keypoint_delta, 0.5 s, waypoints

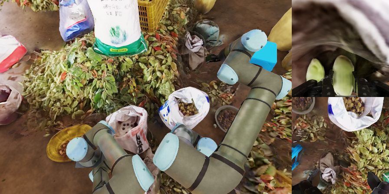R 384 642 574, 2 88 48, -100 3 -2, 88. L -69 1213 4, 13 97 -20, -87 1 -49, 34. Camera 1421, 0 88 48, 100 0 0

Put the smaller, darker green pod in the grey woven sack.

R500501500 L500510498492500495508500505
